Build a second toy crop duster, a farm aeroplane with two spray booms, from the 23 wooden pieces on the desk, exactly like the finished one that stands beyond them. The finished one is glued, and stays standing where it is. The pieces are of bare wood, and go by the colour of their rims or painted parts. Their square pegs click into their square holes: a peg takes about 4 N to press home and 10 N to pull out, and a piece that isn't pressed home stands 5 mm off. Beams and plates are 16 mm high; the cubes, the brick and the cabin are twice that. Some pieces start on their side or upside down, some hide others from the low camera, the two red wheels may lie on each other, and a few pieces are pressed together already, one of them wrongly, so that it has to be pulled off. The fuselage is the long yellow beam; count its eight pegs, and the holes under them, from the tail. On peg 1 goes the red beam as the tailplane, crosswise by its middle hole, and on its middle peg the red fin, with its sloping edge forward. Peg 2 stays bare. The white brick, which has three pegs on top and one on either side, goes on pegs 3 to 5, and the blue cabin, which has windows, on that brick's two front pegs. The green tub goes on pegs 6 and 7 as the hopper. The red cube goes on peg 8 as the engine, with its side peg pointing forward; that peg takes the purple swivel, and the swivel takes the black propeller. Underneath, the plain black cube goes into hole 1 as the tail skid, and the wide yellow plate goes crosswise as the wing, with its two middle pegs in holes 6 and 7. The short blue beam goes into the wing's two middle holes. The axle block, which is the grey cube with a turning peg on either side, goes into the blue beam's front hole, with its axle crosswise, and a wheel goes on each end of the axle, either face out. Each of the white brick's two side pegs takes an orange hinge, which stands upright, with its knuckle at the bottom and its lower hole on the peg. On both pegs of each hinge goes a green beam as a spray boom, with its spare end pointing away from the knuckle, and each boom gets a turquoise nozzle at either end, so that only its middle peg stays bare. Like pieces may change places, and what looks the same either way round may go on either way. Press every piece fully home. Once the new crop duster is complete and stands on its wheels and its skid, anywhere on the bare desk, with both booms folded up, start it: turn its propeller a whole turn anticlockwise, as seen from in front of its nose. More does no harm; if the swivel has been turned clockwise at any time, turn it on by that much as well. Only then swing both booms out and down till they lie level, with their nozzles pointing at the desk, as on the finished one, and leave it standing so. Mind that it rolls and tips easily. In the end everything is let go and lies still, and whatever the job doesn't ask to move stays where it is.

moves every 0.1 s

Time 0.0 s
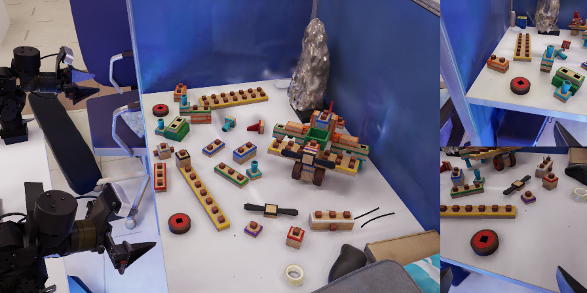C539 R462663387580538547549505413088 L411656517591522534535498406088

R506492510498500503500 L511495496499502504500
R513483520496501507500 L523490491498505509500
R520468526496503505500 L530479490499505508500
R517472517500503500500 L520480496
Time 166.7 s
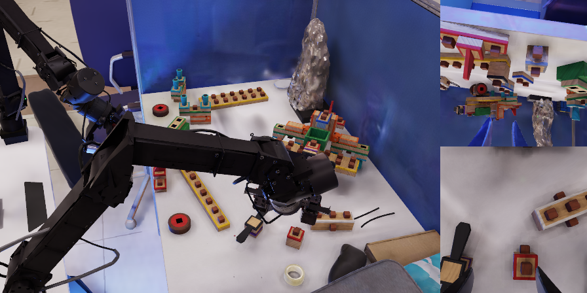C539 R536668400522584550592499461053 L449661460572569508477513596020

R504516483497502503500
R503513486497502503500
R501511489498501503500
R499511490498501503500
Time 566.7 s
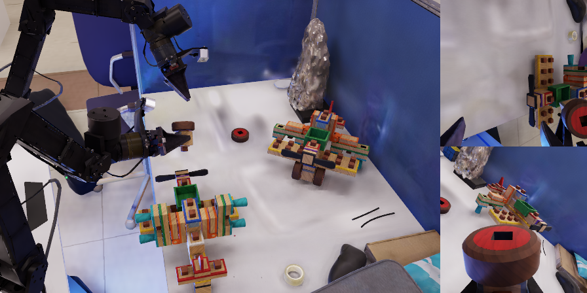C539 R481646438590514542541439432031 L481644474545575452509443419066

R500504499 L523521521511510481500
R500503498 L523521521511510481500
R501503498 L523523519511510482500
R500503498 L523526518511510483505
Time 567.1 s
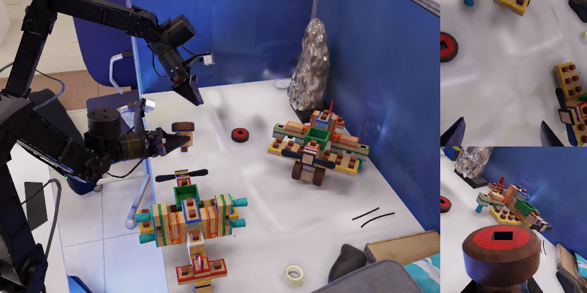C539 R481647438590515542542439432031 L487652480554571455490452413066

L522526518510510483505
L522525519510511482500
L522525519510511482500
L522525518511511482500
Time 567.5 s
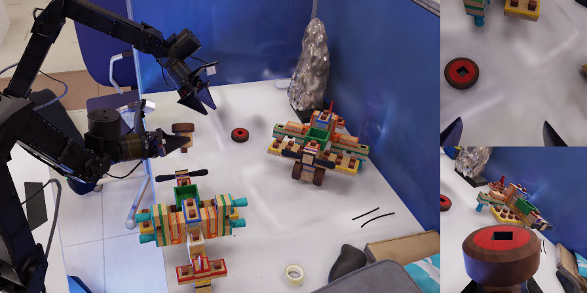C539 R481647437590515542542439433031 L494662487561565455470466411070

L522524517510510482500
L520522516510510483500
L517519514508508485500
L514515512507507488500
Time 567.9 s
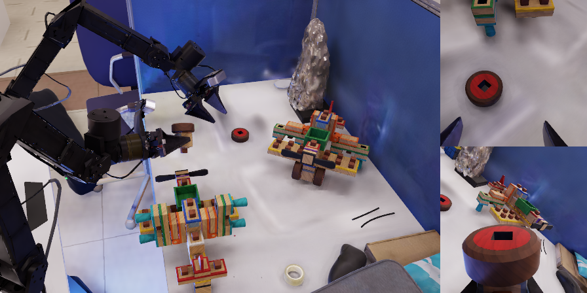C539 R481647437590515542542439433031 L501672493568557454454485413070

L509508507504504492500
L508506506503504494500
L508504505503504493500
L507507506503503494500
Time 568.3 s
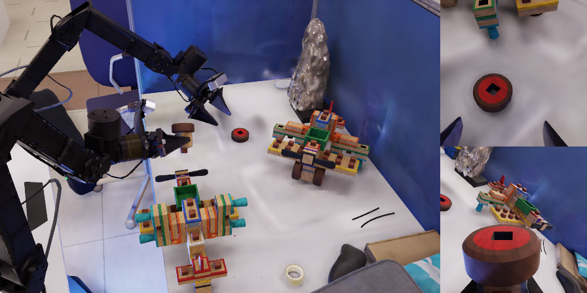C539 R481647437590515542542439433031 L504675495570554453449492415070

L506506506503502495500
L506505505502502495500
L506505505502502495500
L506504505502503495500
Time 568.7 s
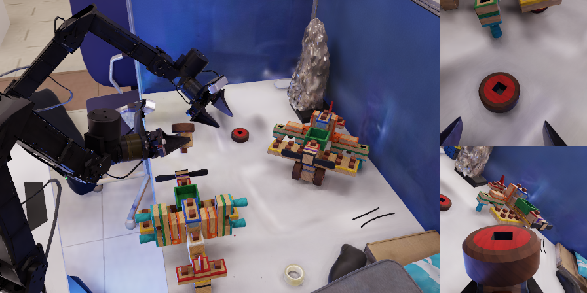C539 R481647437590515542542439433031 L505678497571552453446497416070

L506504505502502495500
L504502503501501496500
L503500502
hold
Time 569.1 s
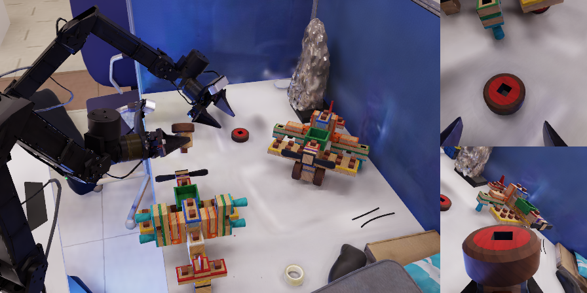C539 R481647437590515542542439433031 L506678498572551452445500417070

hold
hold
L509507496
L514513492
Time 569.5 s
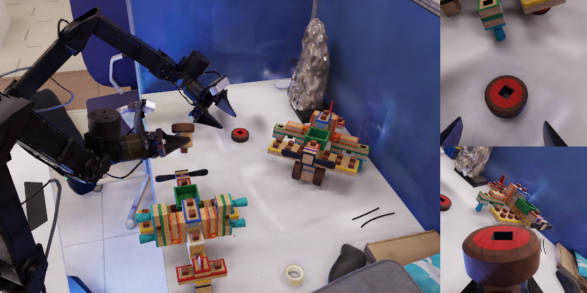C539 R481647437590515542542439433031 L508680497572550452444500417070

L514514490
L512510491
L512506495
L511506497
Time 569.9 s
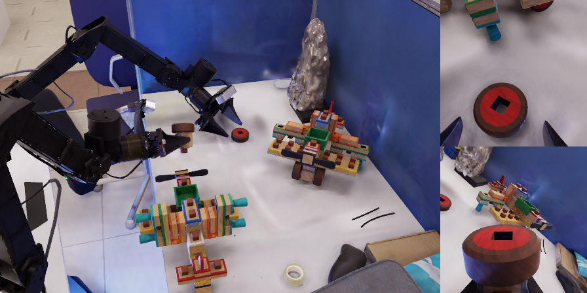C539 R481647437590515542542439433031 L512684494572550451444500417070

L509506497
L507506497
L506505497
L504503498
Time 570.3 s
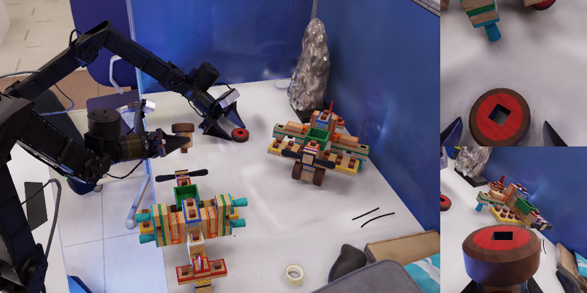C539 R481647437590515542542439433031 L514686492572550451444500417070

L505503498
L506503498
L505504499
L502503499500499501496
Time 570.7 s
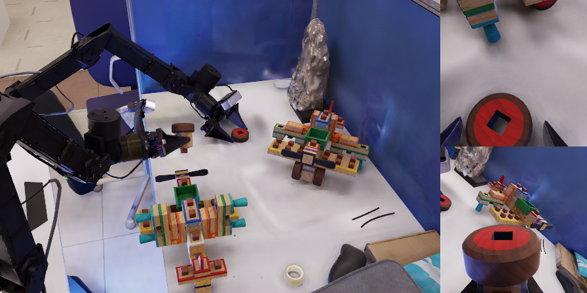C539 R481647437590515542542439433031 L516687491572549451444501417069

hold
hold
hold
hold
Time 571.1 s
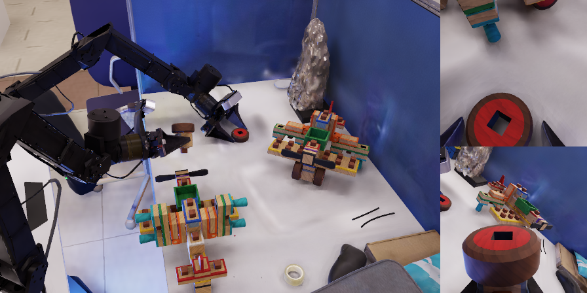C539 R481647437590515542542439433031 L516687492572550452444501417067

hold
L501501500500500501460
L500500500500500500460
L500501500500500500460
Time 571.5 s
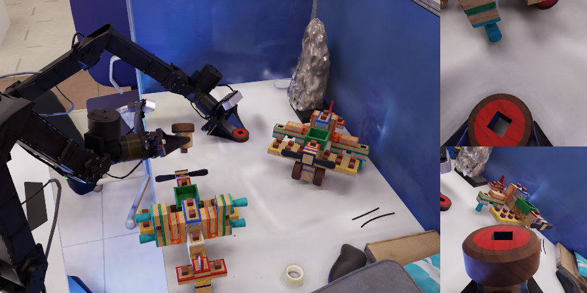C539 R481647437590515542542439433031 L516687492572550452444500417051

L500500500500500500460
L500500500500500500460
L499500500500500500460
L500500500
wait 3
R499499506501492502490 L499486500
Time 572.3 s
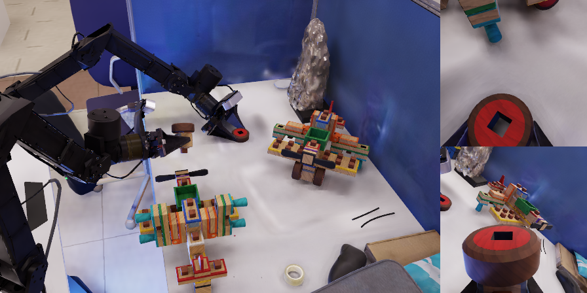C539 R481647437589515542542439433031 L516687492572550452444500417051

R498498511502484504490 L499470500
R497498511502486503490 L500472500
R496500511502486503490 L499465496499502496490
R496500511502485504490 L495463493499503496490
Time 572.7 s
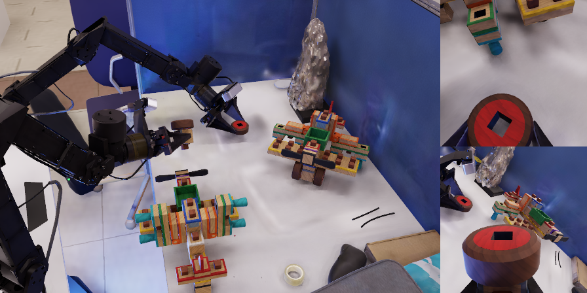C539 R481646440580517557555443439031 L515679491572550452444500417051

R497499511503485504490 L494463491498504497490
R495498511503485503490 L490461486498506494490
R495498511503484503490 L484465482497508494490
R495496512503484503490 L482463478497510492490
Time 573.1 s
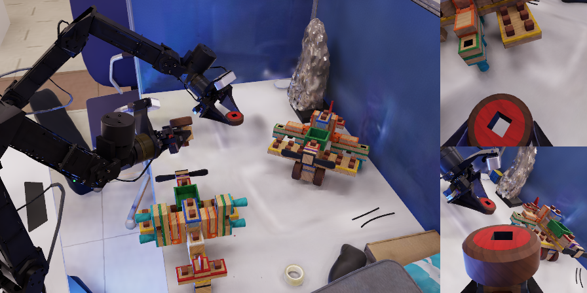C539 R480646443568519571568448448031 L510668487570547446439499420051

R496497509502489502490 L490471485498507493490
R496496510503488502490 L487478482497509491490
R497497511503486503490 L479484477497511490490
R496497512503484504490 L476483473496513489490
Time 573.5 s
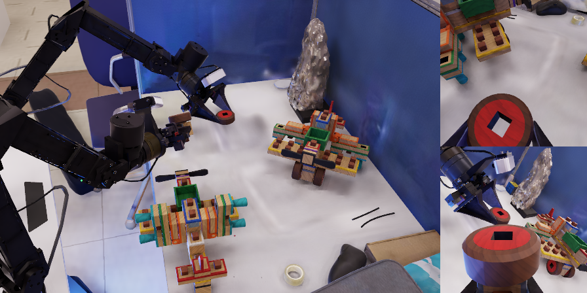C539 R479645446557518580576452457031 L503663480567540437432500427051

R495498512503484504490 L477481470496513487490
R494498512503483504490 L476483470496513486490
R495498512503484503490 L477487473496513487490
R494498512503483503490 L476489473496513487490
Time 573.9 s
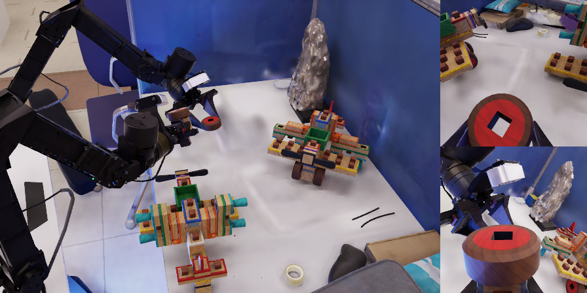C539 R479645449542517589584457468031 L495661470562530427423504436051

R494498511503483503490 L475491473496513487490
R495497510503484503490 L476492473496512488490
R495498507502489502490 L485491483498508491490
R496499506501491502490 L489493487498507492490
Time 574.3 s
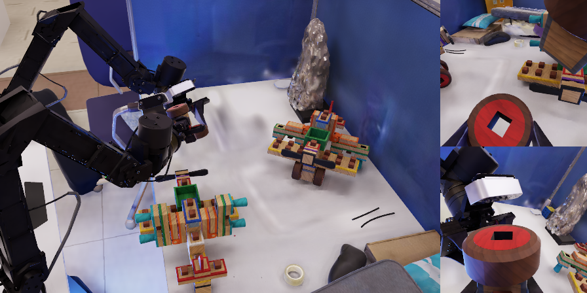C539 R478644452526515595590461481031 L487661462554521419416509446051

R496499506501492502490 L489496489498506492490
R497499505501492502490 L488499487498507493490
R497500504501493502490 L489500488498506494490
R497500504501493502490 L492500491498505495490
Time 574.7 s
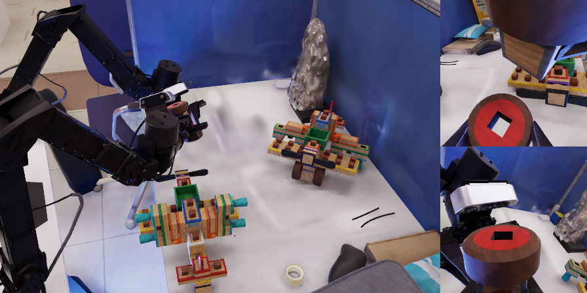C539 R477643454518514597592463489031 L483661458550515415414515451051

R497500504501494502490 L493501493498504496490
R497500503501495501490 L493501493499504497490
R498500503501496501490 L493501493499504497490
R498499503501495501490 L494501493499504497490
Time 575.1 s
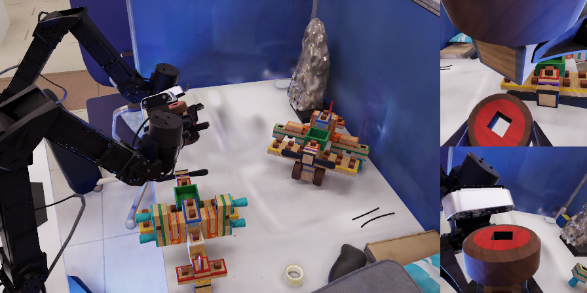C539 R477644455513514598593465493031 L481661455548513413413516454051

R499498503501496500490 L494501494499503497490
R498499502500497500490 L496500497499502497490
R498500501 L498499498
hold
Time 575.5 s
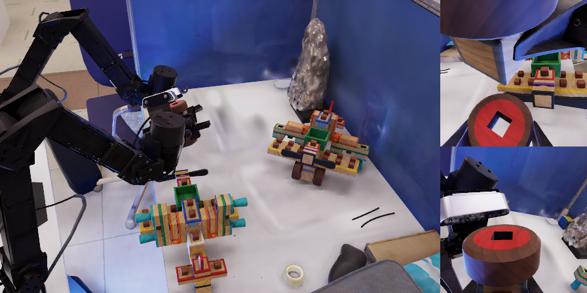C539 R477643455511514598594465494031 L480662454547511412412518455051

R498499501
hold
hold
hold
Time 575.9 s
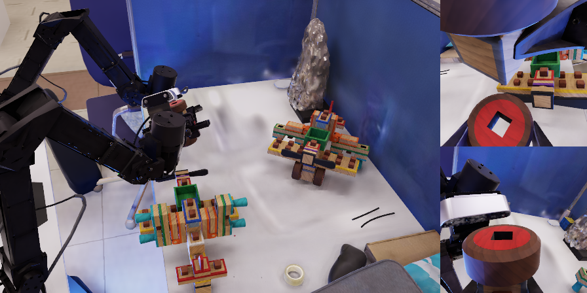C539 R476643455510514599594465495031 L479662454546511412412518456051

hold
hold
hold
L501493495
L501485489500501501490
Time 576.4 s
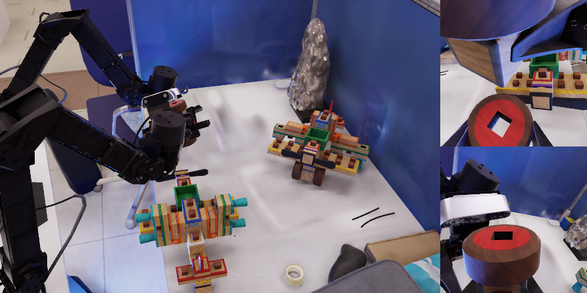C539 R476643455510514599594465495031 L479661453545510412412517457051

L502480486
L503477488500499501490
L502483496
L501488501
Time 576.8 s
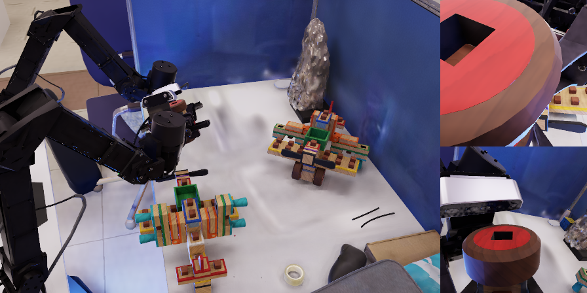C539 R476643455510514599594465495031 L479655449544511411411516458051

L501493503
L502495502
L502497502
L502496502
L502496502
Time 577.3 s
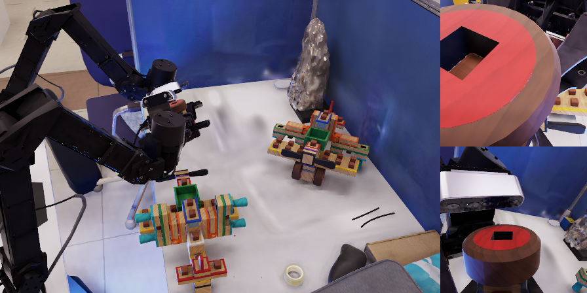C539 R476643455510514599594465495031 L479655449545511411411516457051

L502496502
L502497502
L501498502
hold
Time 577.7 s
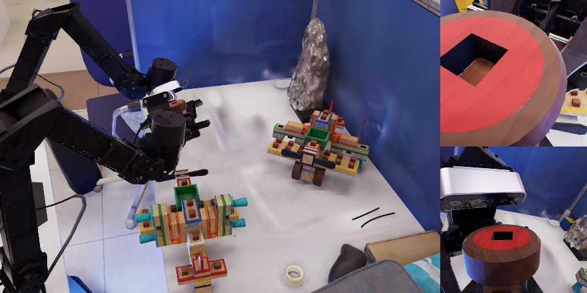C539 R476643455510514599594465495031 L480654449545511412411516456051

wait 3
L500499499
L500497499
L500497499
L500497499
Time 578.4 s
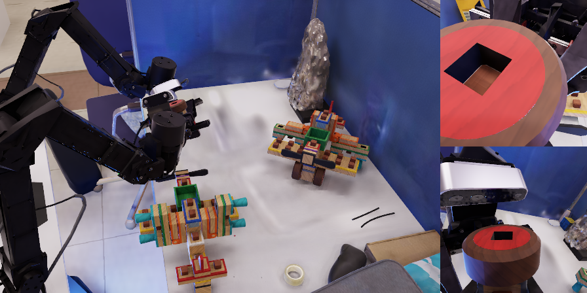C539 R476643455510514599594465495031 L480653450546511412412516456051

L500498499
L499498499
L499498499
L499498499
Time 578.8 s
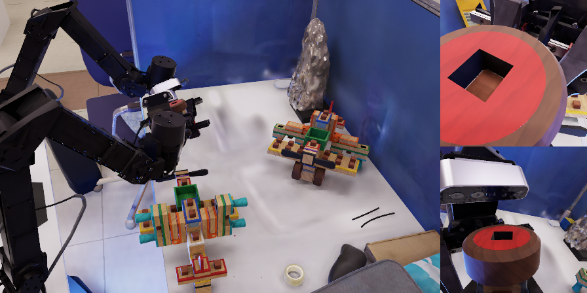C539 R476643455510514599594465496031 L480652450546511412412516456051

L499498500
L499497500
L498497500
L498496501
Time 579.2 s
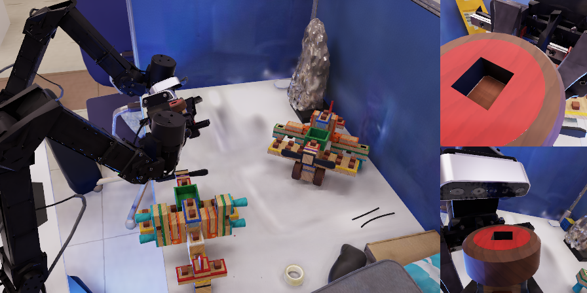C539 R476643455510514599594465496031 L479652450546511412412516456051

L498498501
hold
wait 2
R501505499499501501490 L498495501500501499490
R502509498498501502490 L498489501500501498490
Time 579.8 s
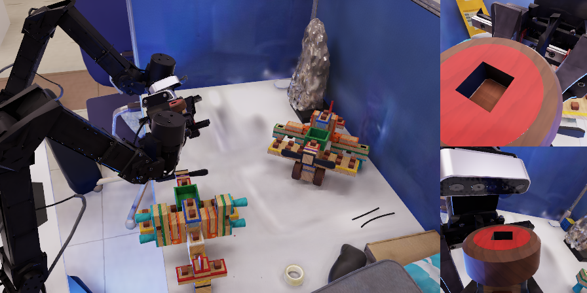C539 R476643455509513599594465496031 L479651450546512412412516456051

R503513497497502503490 L499485501500502496490
R505519496495503505490 L500482501499502493490
R506522495494504506490 L500480500499502492490
R506525494493504507490 L500477499499502490490
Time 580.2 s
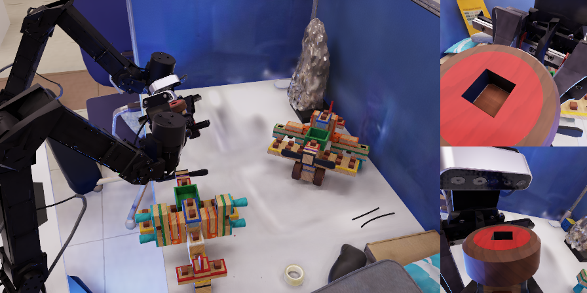C539 R476643455509513599594465496031 L479651450546512412412515456051

R506525494493504507490 L500476500499503490490
R506527493492505508490 L500475500499503489490
R505526494493505507490 L499476499499503490490
R505523494493504507490 L499478498499503491490
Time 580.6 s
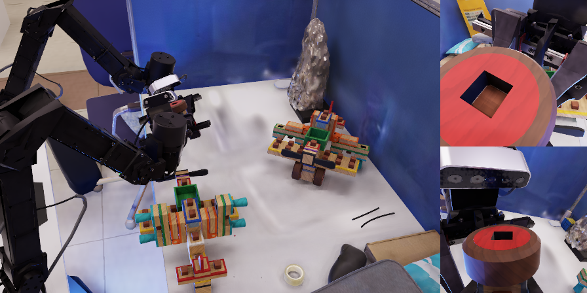C539 R476643455509513599594466496031 L479650450546512412412516456051

R504517495495503505490 L499483499499503493490
R503512496496502503490 L499488499499502495490
R501509497497502502490 L499491499499502496490
R501508498497502502490 L499491499499502497490
R501505498498501501490 L499493499499502498490
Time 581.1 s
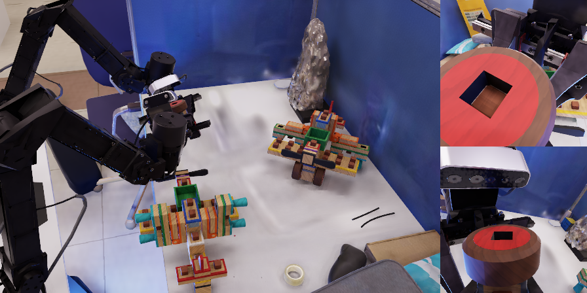C539 R476643455509513599594466496031 L479650450546512412412516456051

R501503499499501501490 L499496499
R500500499500500500490 L499498499499501499490
R499497500501500499490 L499500499499501500490
R499495500 L499502499499501501490
R499496500 L498502499
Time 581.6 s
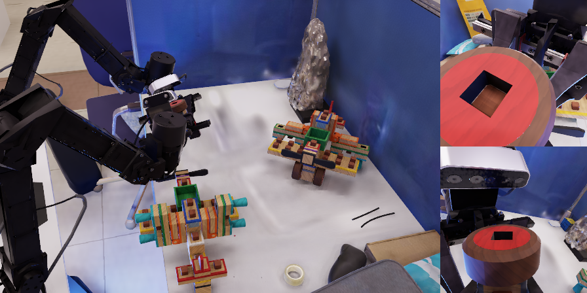C539 R476643455509513599594466496031 L479650450546512412412517456051

R499497500 L498502499
R500497500 L499503499
R500497500 L499502499
R500497500 L499502499
R500497500 L499502499
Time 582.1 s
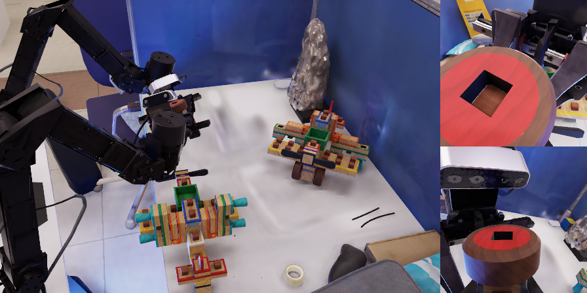C539 R476643455510513599594466496031 L479650450546512412412516456051

R500497500 L499503499
R500498500 L499503499
L499503499
L499502499
R501498500 L500502500
R500498500 L500502500
R500498500
R501498500
R501498500
R500498501
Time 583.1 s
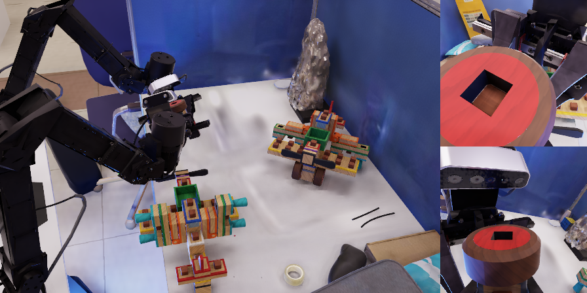C539 R476643455510514599594466496031 L479650450546511412411516456051

R500498501 L500501500501500501516
R501498500 L500501500501500501516
R501498500 L500501500500500501514
R499503500 L501497500
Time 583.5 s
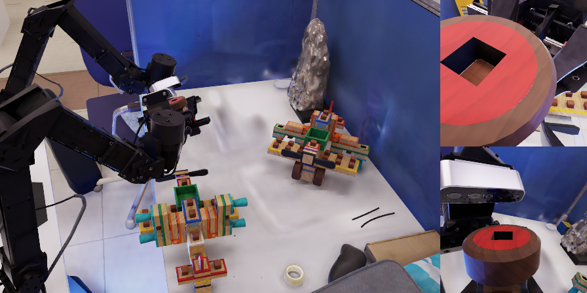C539 R477641455510511599593464495031 L478652450545513412411513457066

R498505500 L501495500500500497500
R499505500 L501496500
R499505499 L500497500
R500503500 L497498507
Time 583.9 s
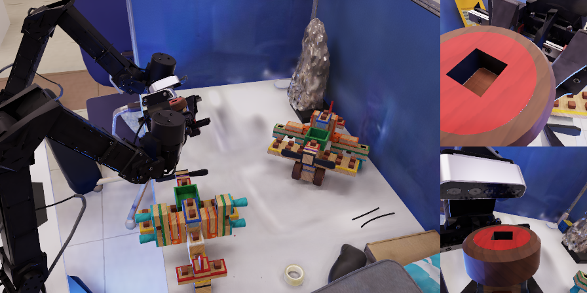C539 R477642455510512599593464495031 L478651450545512411411514457066

R500502500 L494498513
L490498521
L489497523
L491498516
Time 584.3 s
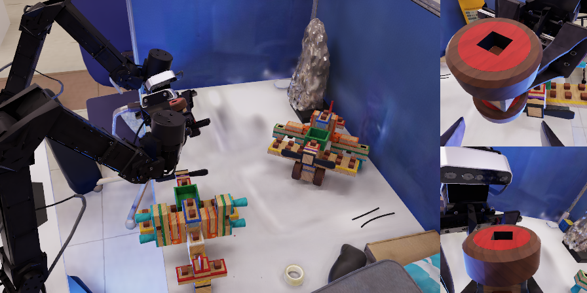C539 R477642455510513599593465495031 L475651458546512412411515456066

L492499512
L493499511
L493498512
L494498510
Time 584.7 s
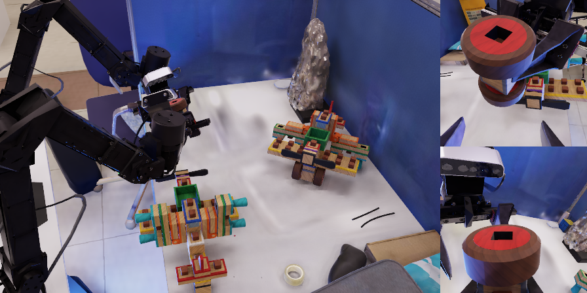C539 R477642455510513599594465495031 L473651462545512412411515456066

L494499508
L495499508
L495499508
L495499508
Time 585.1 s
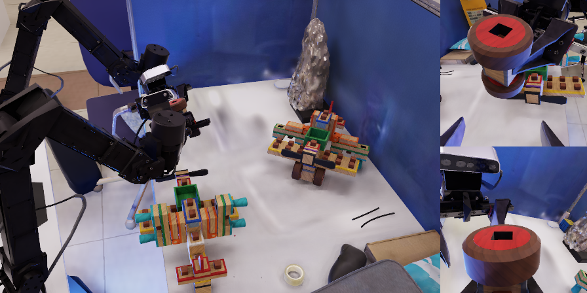C539 R476642455510513599594465495031 L472651465545512412411515456066

L496499506
L497499503
L498499501
hold
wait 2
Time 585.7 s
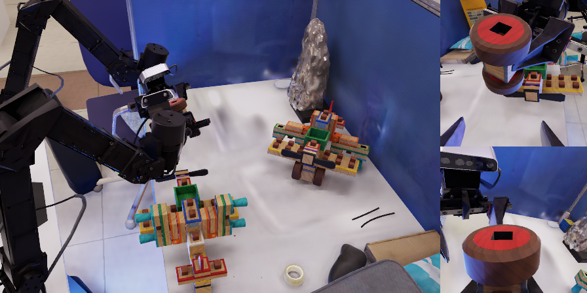C539 R476642455510513599594465495031 L471651466545512412411515457066

R500504500497505504490 L492489508501494502500
R501508501494510508490 L485479516502488504500
R501508500494510508490 L489479516502488503500
R502509499494511510490 L490482517501487505500
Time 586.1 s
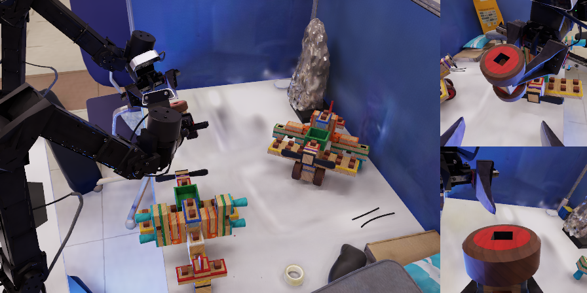C539 R477645456517520596595471489031 L466644470554514417416515448066

R502510499492513512490 L486483519501485508500
R501508499494511509490 L489484516501487506500
R502508499494511509490 L489483517501487505500
R503508500493513511490 L486484519501485507500
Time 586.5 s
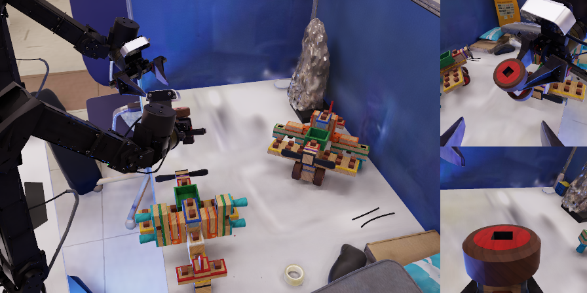C539 R477649456527531591596482478031 L461636476565519427424511435066

R502505500494511509490 L489484516501487505500
R503506499494512510490 L497494510500493504500
R503508499492514512490 L501505504499497504500
R502510500491516514490 L502505502500498503500
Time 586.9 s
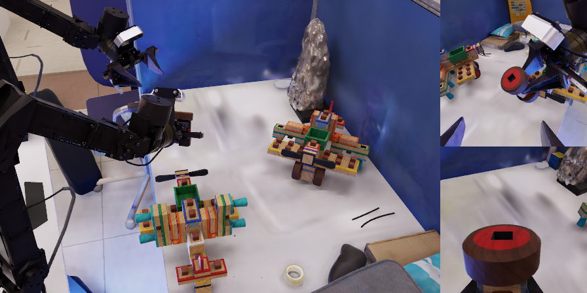C539 R477652456535544583593492465031 L458632479570522432429510430066

R502511498490517514490 L502503502
R503512498490518514490 L502503501
R502515498490518514490 L502501501
R501516497490517515490 L502501501
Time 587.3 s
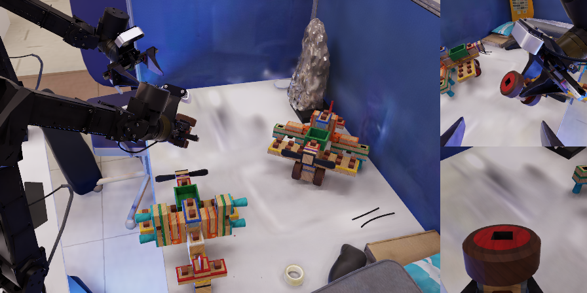C539 R477656456541560569585502448031 L459633479571523433430509429066

R502515497490517515490
R502514497489518515490
R501514496489518514490
R500515495489517514490
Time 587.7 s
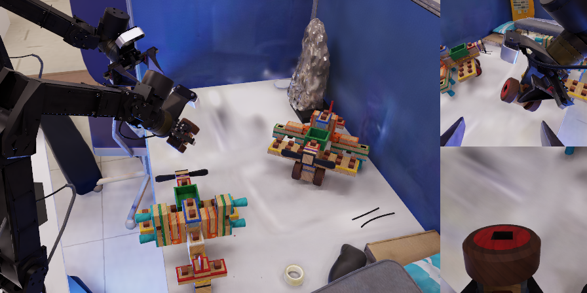C539 R478660457541575552572508431031 L459633480571523433430509429066

R501515495489517514490
R500515496489518514490
R499514495489518514490
R499514494488518514490
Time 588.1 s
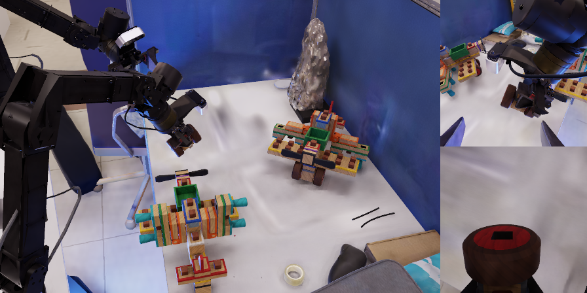C539 R478665457535587534555510417031 L459633480571523433430509429066

R499514494488517514490
R498514493488517514490
R498514493488517514490
R497515493488517514490
